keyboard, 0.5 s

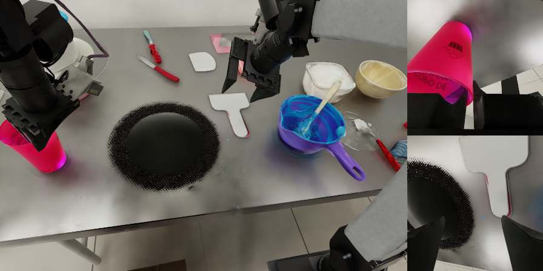R 118 387 442, -29 87 41, 95 31 0, 77. L -284 390 267, -8 100 6, 82 10 -56, 7. Camera 502, 6 79 61, 100 -8 0

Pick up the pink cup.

R> a31 r46 s20 k13 e7 j15 z9 L> d8 r43 w3 i6 q2 l5 x7
